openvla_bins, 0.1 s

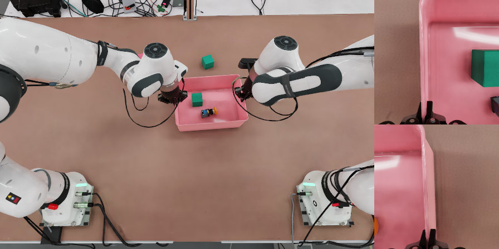R 254 -115 934, -10 36 93, 99 -2 12, 6. L -52 -95 943, 12 36 93, 99 -11 -9, 5. Camera 935, -1 -36 -93

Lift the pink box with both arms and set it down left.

129 124 116 128 125 128 0 127 125 120 128 129 130 1
